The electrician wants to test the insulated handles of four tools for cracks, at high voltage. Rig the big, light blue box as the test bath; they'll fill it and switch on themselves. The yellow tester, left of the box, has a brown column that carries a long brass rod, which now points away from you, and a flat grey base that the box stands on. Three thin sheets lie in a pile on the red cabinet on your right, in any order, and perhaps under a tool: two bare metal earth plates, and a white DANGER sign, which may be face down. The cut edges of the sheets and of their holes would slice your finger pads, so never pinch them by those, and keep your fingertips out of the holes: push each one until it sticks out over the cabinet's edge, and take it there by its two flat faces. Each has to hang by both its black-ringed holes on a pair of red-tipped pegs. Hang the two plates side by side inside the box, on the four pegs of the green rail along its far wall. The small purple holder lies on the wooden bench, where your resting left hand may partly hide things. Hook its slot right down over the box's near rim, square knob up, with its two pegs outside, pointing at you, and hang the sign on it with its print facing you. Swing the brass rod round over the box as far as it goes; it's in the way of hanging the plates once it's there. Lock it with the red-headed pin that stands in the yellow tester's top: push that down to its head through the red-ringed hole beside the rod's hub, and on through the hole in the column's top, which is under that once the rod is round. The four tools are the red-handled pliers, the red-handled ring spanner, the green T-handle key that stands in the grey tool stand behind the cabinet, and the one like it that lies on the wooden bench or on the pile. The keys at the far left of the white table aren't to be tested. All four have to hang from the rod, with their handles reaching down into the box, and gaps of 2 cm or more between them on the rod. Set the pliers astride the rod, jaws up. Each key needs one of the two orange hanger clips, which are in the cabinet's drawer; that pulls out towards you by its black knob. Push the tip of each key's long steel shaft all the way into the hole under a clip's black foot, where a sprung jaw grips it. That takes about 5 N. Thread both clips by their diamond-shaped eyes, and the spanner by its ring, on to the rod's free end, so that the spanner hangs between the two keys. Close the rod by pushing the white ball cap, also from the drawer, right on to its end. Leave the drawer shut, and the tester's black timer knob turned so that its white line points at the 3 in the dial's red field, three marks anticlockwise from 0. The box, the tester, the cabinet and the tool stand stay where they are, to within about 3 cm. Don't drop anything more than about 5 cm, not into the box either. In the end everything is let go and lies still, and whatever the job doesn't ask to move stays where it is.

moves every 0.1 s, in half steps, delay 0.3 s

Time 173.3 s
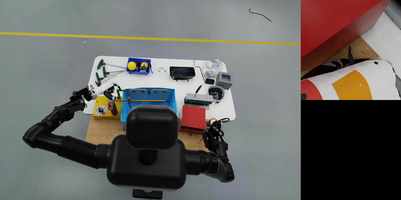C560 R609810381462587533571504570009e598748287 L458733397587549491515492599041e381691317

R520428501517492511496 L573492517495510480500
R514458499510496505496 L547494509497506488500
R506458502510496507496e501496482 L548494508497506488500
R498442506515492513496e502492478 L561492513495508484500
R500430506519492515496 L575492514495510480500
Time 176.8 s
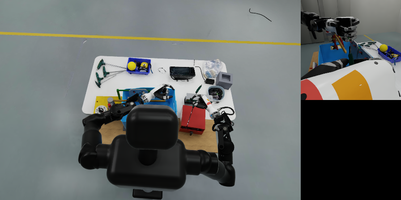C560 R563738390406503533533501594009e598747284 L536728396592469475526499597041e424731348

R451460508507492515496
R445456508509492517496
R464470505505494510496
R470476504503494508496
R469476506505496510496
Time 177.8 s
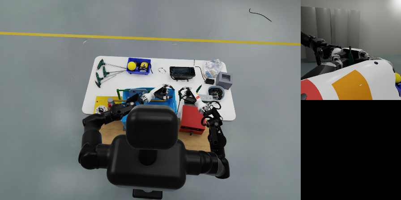C560 R544724393405480522523498597009e594750293 L536729396592469475526499596041e424731348

R488488501
R488490501502498504496
R488490501e508494505
R490490501502498504496e510492505
R496494500
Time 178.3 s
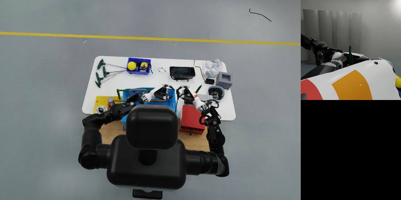C560 R540721394405477520521497598009e594750295 L536729396592469475526499596041e424731348

hold
hold
hold
L510496495498502504500
L521494491496504506500
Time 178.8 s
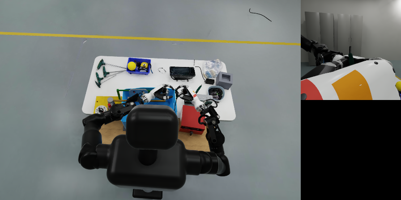C560 R539720394405475519520497598009e595750296 L536729396592469475526499596041e425731349

L521488491498506504500
L517490491498506502500
L514494495496504502500
L514494495498504504500
L512492495498504504500
L512492497
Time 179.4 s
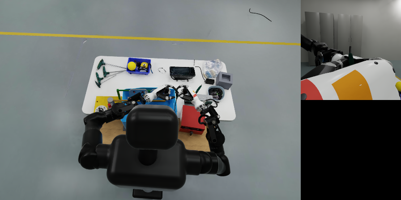C560 R539720394405475519520497598009e595749296 L540728394592471472530503595041e426730350

L508494499
L506496498500500500480
L504498500500500500480
L504496500500500500473
L504496498500500500480e499488508
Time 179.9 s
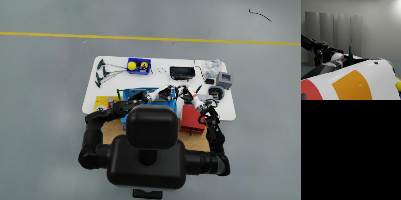C560 R539720394405475519520497598009e595749296 L543727393592473471532506595037e428728351

L502496498500500500487e500488506
L500494498502502500487
L500494498502502500487
L500496498
L500496498
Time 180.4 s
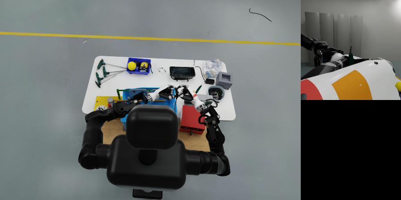C560 R539720394405475519520497598009e595749296 L543727394592473472531506595018e429727352

L500496498
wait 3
R504500500500500500518
R508498499500500500518
R508500499500500500515
R504502498500500500512
R514504497500500500507 L500504504
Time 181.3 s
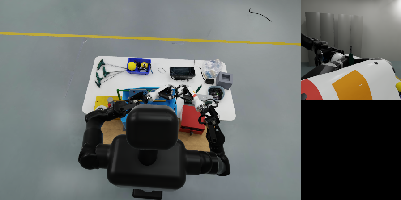C560 R539719394405475518520497598011e595749296 L543727393592473471532506595018e428727352

R522506496 L500504504
R524508496
R514504495
R510502497
R512502495
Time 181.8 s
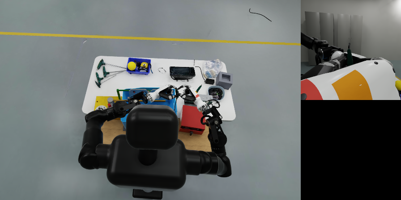C560 R543720393405475519520497598022e596749294 L543727393592473470532505595018e428727352

R514504495
R514504497
R514504497
R510502497
R504500496
